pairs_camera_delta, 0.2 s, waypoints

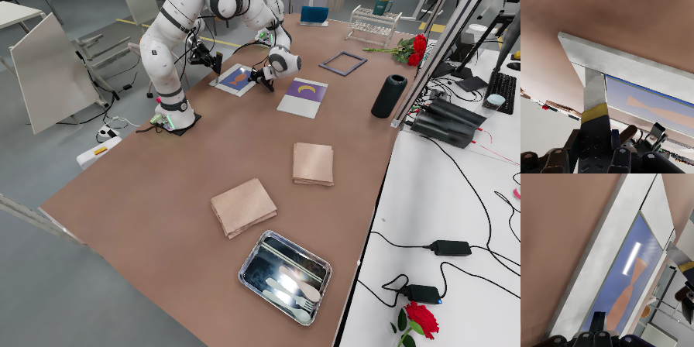R -66 -582 1356, -77 -3 63, -60 -31 -74, 0. L -263 -632 1324, 65 76 -3, 52 -41 75, 32. Camera 767, -1 -59 -80

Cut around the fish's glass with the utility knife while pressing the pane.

R: position x=-2 y=+7 z=+15 rotation rx=-1.0 ry=+0.2 rz=-0.2 | L: position x=+11 y=-7 z=+15 rotation rx=+0.5 ry=-0.8 rz=+1.1 grip=-32
